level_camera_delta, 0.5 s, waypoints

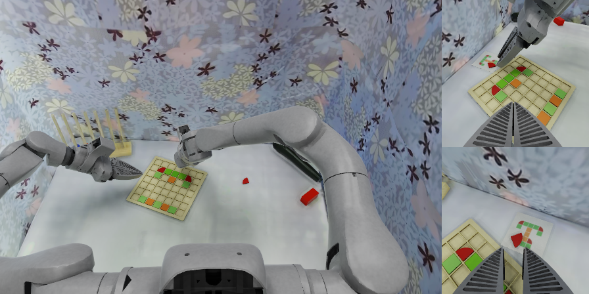R -118 959 766, -18 84 51, 93 -2 36, 32. L -271 909 662, 66 70 26, 37 0 -93, 0. Camera 998, 1 75 66, 100 -2 0

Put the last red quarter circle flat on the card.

R524476436495434483502 L500500500500500500500
